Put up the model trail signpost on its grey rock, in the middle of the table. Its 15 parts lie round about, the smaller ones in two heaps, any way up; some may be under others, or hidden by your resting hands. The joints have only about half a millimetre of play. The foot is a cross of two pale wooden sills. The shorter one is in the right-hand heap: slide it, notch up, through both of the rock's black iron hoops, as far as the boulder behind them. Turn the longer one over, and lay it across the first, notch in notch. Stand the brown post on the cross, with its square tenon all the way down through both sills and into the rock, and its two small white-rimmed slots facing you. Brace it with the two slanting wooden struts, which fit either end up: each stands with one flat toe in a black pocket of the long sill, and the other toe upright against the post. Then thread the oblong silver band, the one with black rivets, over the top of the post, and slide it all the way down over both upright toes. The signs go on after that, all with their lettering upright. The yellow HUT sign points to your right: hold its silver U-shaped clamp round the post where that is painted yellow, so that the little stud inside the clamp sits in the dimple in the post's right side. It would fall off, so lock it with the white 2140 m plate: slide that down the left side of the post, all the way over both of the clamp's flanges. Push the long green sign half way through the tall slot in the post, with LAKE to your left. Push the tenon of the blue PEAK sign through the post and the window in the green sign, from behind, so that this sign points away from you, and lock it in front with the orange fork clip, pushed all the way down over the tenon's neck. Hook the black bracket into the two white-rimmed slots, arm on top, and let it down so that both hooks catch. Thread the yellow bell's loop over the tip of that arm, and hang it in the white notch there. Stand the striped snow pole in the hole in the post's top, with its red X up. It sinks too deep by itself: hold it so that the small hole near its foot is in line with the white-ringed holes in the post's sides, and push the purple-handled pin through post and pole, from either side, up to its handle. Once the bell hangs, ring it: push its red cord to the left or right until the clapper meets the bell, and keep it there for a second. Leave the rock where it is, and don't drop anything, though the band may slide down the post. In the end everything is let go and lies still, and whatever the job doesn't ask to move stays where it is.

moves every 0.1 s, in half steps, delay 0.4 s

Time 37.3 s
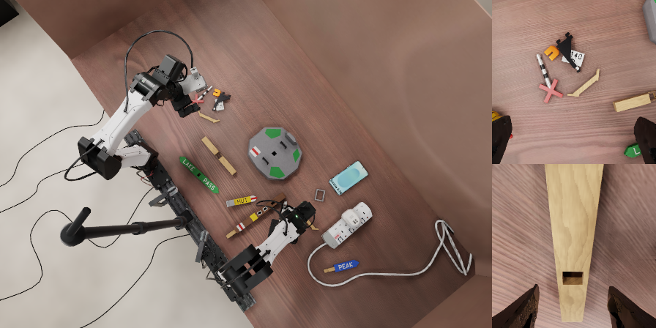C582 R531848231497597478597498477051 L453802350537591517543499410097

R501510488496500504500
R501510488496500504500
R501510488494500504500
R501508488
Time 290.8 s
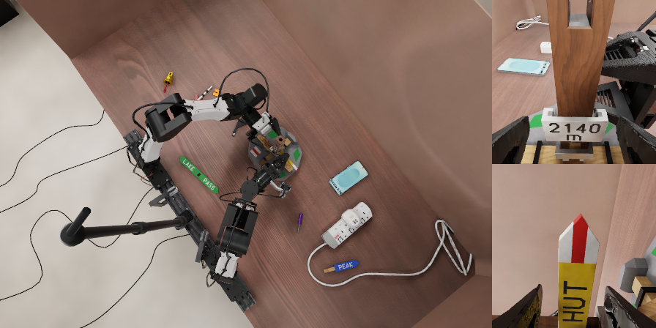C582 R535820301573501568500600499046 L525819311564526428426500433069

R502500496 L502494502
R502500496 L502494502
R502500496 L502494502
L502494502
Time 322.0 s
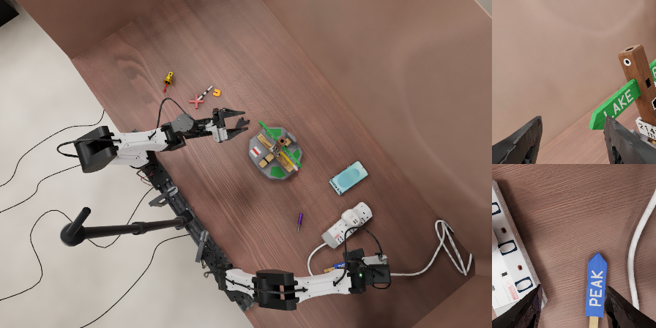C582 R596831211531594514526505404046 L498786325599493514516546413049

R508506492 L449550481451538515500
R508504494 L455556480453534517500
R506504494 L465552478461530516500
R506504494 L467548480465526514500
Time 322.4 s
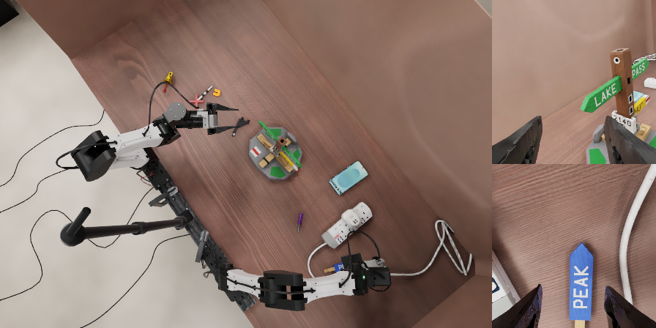C582 R596839206524597508524503403046 L492788328600497501502524403049

R504504496 L467542482471522512500
R502504496 L467538482472520510500
R502504498 L471534482476518509500
L477532481480516507500
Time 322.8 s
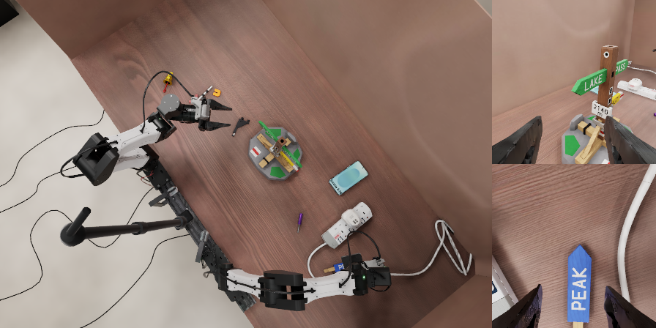C582 R596839206525596508524502403046 L486792329600501490490503401049

L479524481486514505500
L477522483488512505500
L475518483490510505500
L477516483490510503500
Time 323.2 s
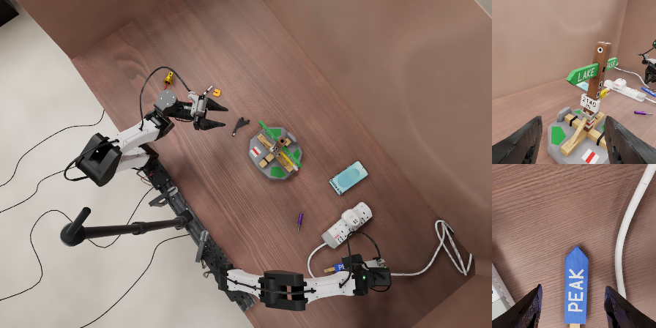C582 R596840206525597507525501403046 L482793329599502484484491402049

L481514483494508502500
L485516483496508502500
L489516485498506502500
L489518487
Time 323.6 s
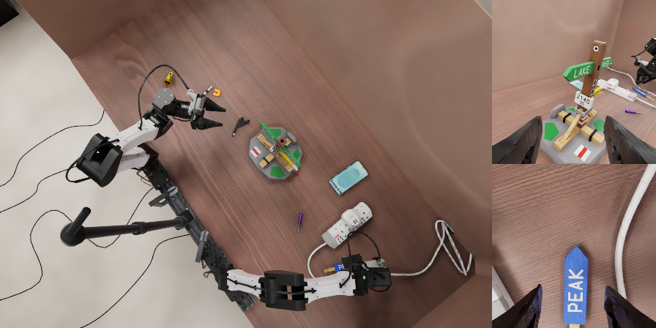C582 R596840205525597507525501403046 L480794329598502481481486403049

L489518487
L489518487
L493514490
L496508494
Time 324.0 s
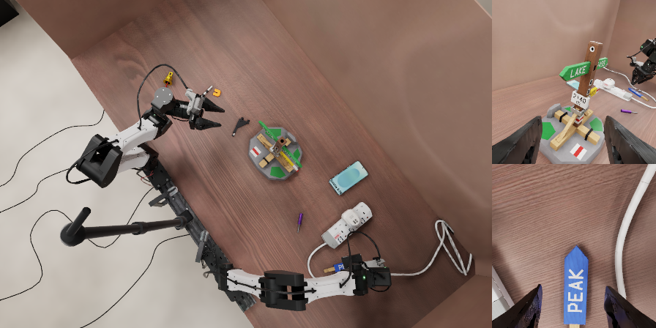C582 R596840205525597507525501403046 L479793328598502479479485403049

L498504498
hold
hold
hold
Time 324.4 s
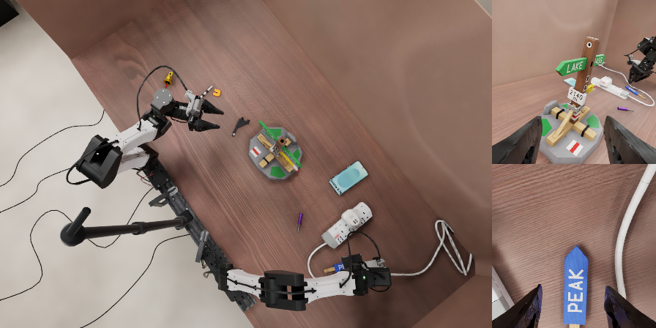C582 R596840205525597507525501403046 L478795327597502478478483404049

R502506500
R504512498
R502518496
R500522496
R498522496
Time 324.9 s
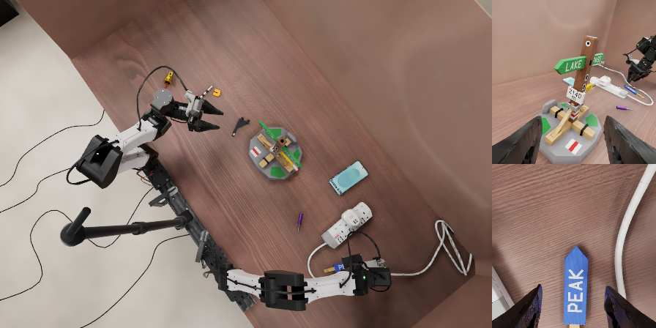C582 R597840205525596507525501403046 L478796327597502477478483404049

R498522498
R496520498
R494520498
R494520498
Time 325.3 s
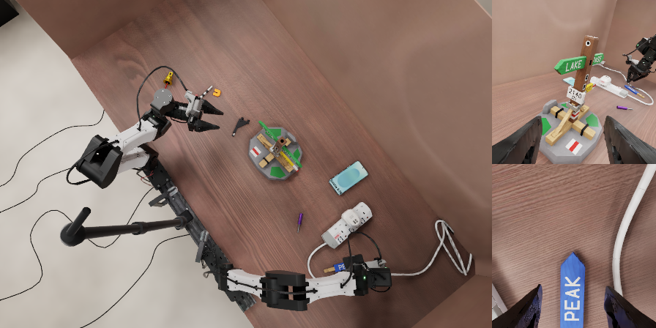C582 R598842205527596507524500403046 L478796327597502477478484404049

R492520500
R490520501
R488520501498500506500
R486520501498500506500
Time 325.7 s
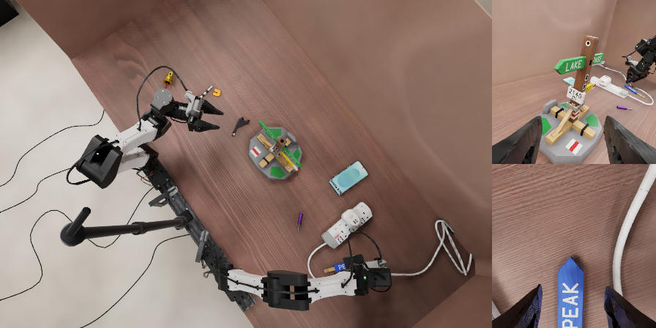C582 R599843205527596507524500403046 L478796327597502477478484404049

R488518501
R488518501
R488520503
R488524503
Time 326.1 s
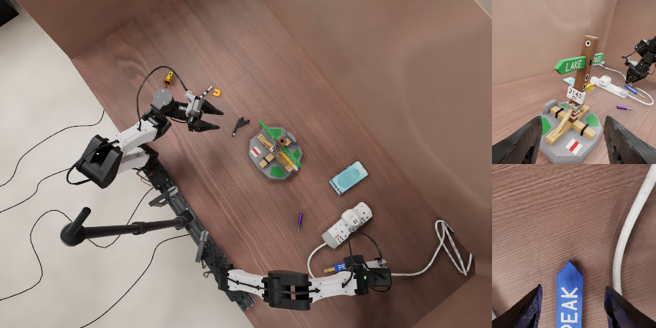C582 R600845205527596507524500403046 L478796327597502477478484404049

R486526503498500506500
R486528503498500506500
R486530503500500506500
R484530503500500506500
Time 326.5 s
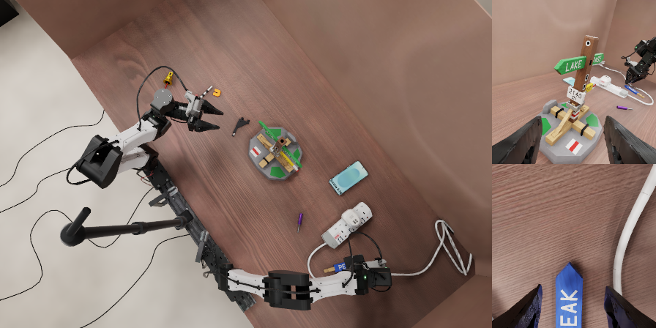C582 R600845205527596507524500403046 L478796327597502477478484404049

R480532503500500508500
R478532503499500510500
R478534503499500510500
R478530503500500508500
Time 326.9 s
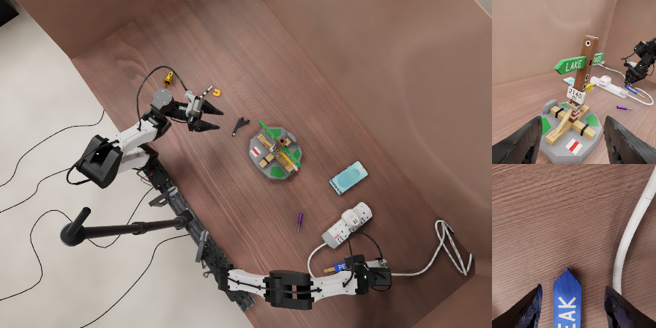C582 R601846205528596507524500403046 L478796327597502477478484404049

R480524503500500508500
R478522503500500508500
R478520503500500508500
R478520503498500508500
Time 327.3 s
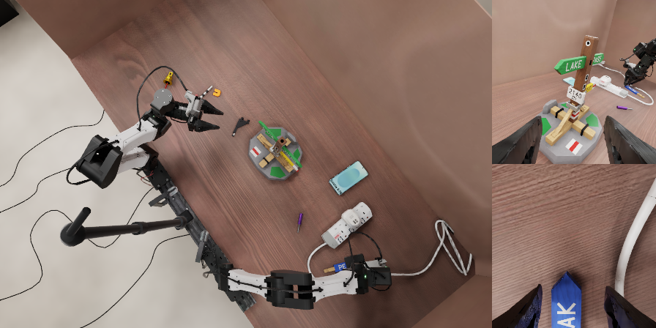C582 R601848205528596507524500403046 L478796327597502477478484404049

R478520503498500508500
R480518503500500506500
R486512503
R492506504
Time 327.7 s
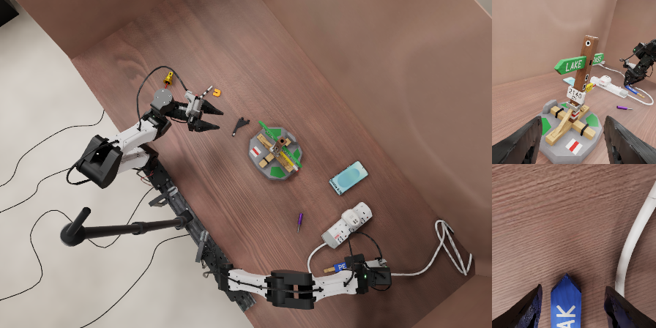C582 R602849205528596507524500403046 L478796327597502477478484404049

hold
hold
hold
R500498500500500500469
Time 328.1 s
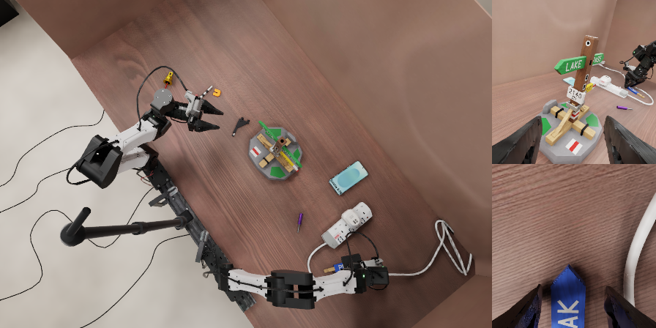C582 R599851204525597506524500403046 L478796327597502477478484404049

R500498500500500500469
R500498498498500500485
R500498498498500500491
R500498498498500500491
R500500498498500500491
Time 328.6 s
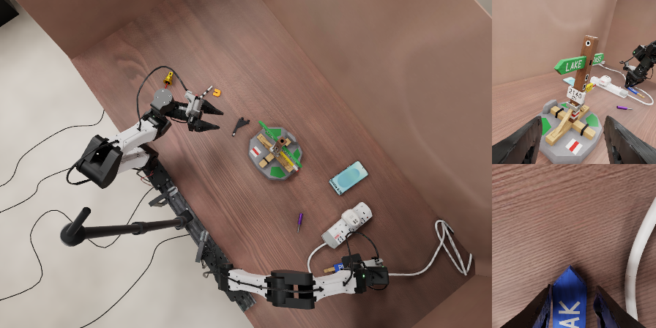C582 R599851205525597507524501403028 L478796327597502477478484404049

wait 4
R514464499500500492490
R528430502501500484490
R524420503501500486490
R522408507503500486490
R529400522507500484490
R534398534511500479490
R543400554517502475490
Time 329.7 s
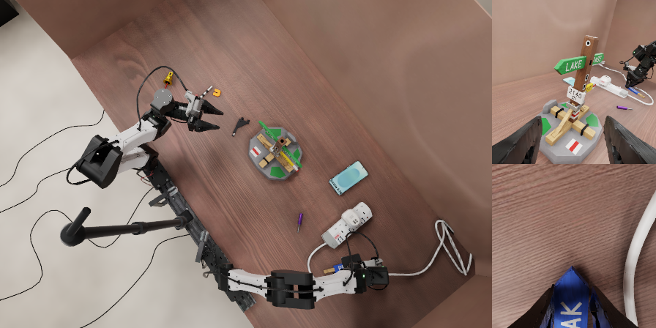C582 R598851204524597506524500403025 L478796327597502477478484404049

R546402568523502475490
R553396583531504472490
R555388595536506470490
R556376607542506468490
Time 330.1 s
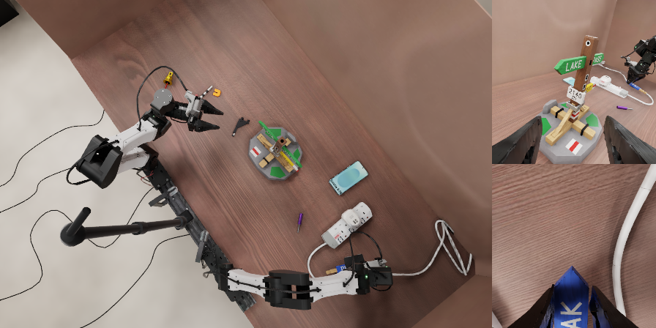C582 R600844205526596506523499403025 L478796327597502477478484404049

R543392584534504472490
R539384590538502472490
R540376602544502471490
R533388586539500476490
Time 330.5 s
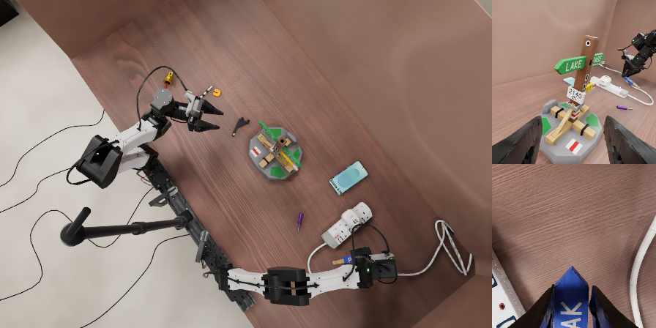C582 R606837215534593513521506402025 L478796327597502477478484404049

R530380601543498476490
R528402601543498482490
R526418613547496485490
R520442615546494491490
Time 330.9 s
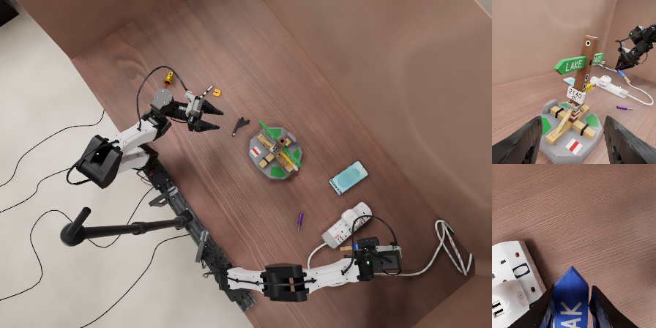C582 R611829226543587523519517403025 L478796327597502477478484404049

R512452613546494495490
R510458612546492499490
R504458612546492501490
R500454612546490501490
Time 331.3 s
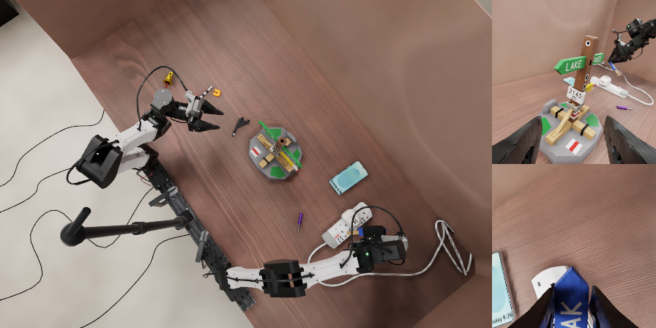C582 R615820239550578536520530407025 L478796327597502477478484404049

R496450612546488503490
R492450611544486504490
R486450609544484506490
R480450607544482508490
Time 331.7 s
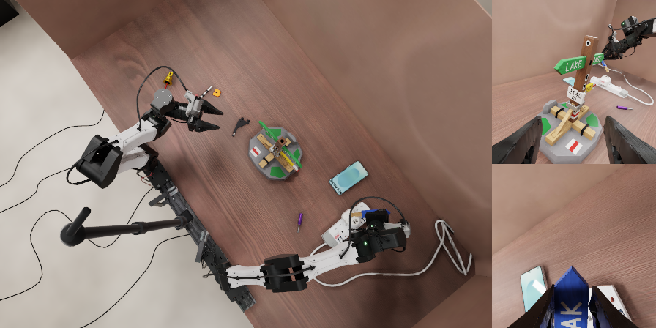C582 R617817254552569550522546414025 L478796327597502477478484404049

R478450607542480508490
R472448606541480510490
R466450604541478512490
R464448600541478512490
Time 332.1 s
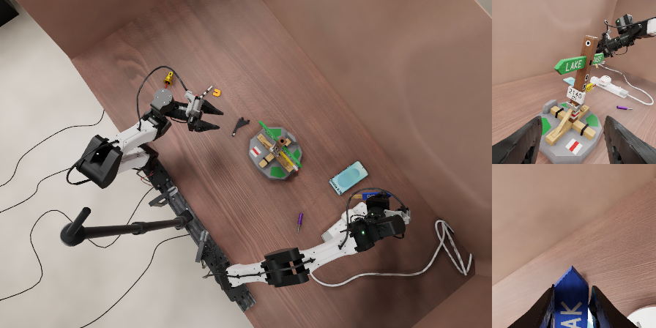C582 R617813268549559564525561425025 L478796327597502477478484404049

R459450598539476512490
R453452597537474514490
R451452593535472514490
R445452591533470516490
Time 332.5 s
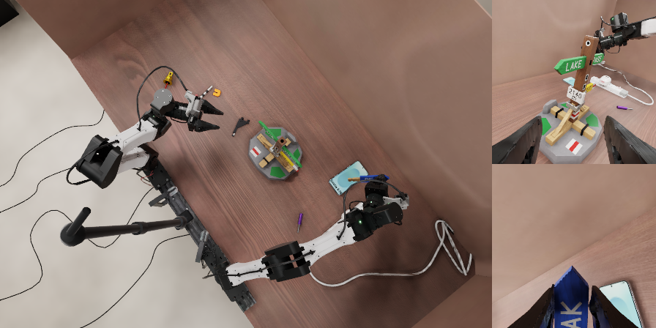C582 R614809283543548576527574438025 L478796327597502477478484404049

R443452587533468516490
R440454581531470514490
R434456580529468516490
R428458578527466519490
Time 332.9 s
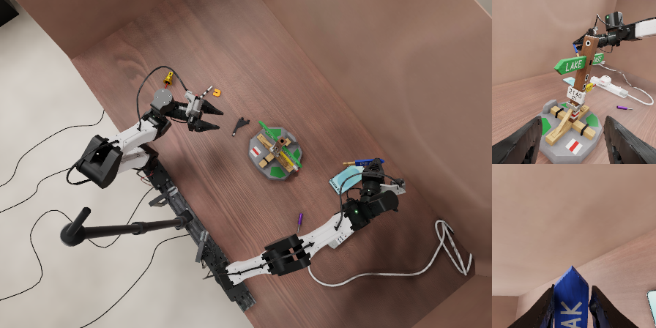C582 R609805296534537586528584453025 L478796327597502477478484404049

R430460574525466517490
R426462570525464519490
R422462568523462519490
R423464560521464519490
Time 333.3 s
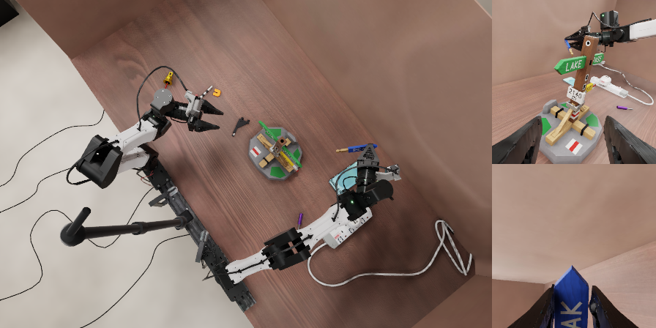C582 R602801308522526594526591468025 L478796327597502477478484404049

R417466559519462517490
R413468557517460517490
R417470551515460517490
R410474547513458517490
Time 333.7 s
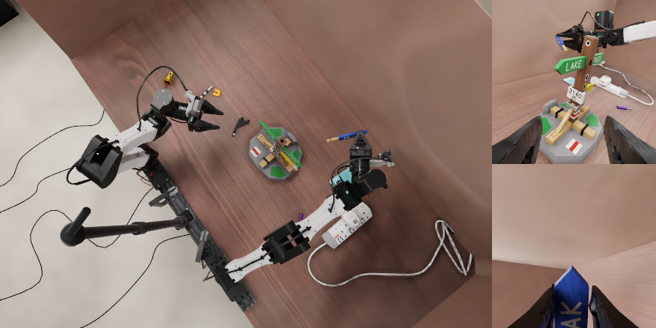C582 R592798319508517598522596482025 L478796327597502477478484404049

R406476543511458517490
R412480537509460516490
R413500529505460520490
R417518519501460522490
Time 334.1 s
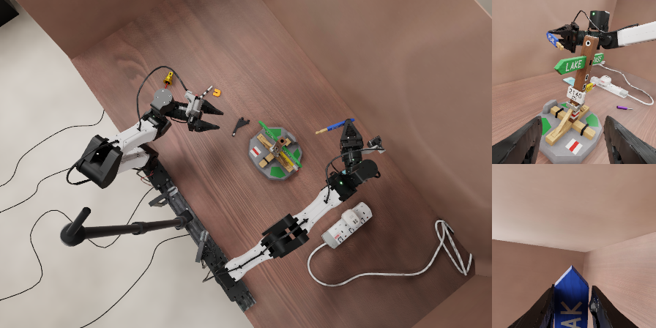C582 R582795327492508599517598493025 L478796327597502477478484404049

R424530510497462522490
R428522500495466518490
R433512492497470514490
R439498487499474510490
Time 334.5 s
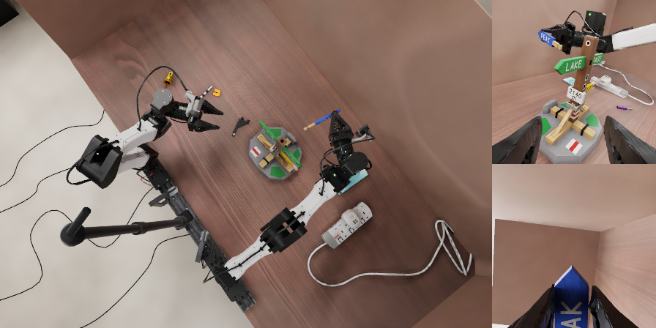C582 R570794334476502597510600501025 L478796327597502477478484404049

R447486487498476506490
R455486488498480504490
R459482488502482500490
R461484488502484500490
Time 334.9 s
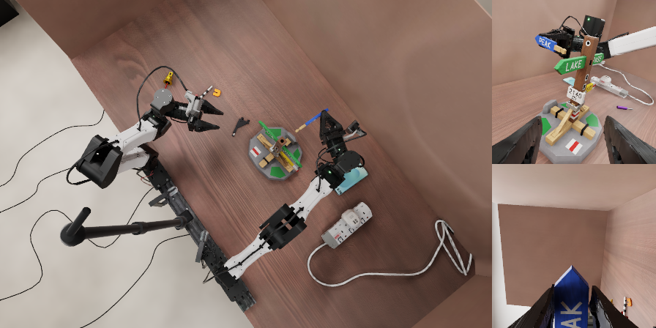C582 R562797334464499593502600502025 L478796327597502477478484404049

R463484488502486500490
R463484490502486498490
R465480490504486498490
R467474492504488496490
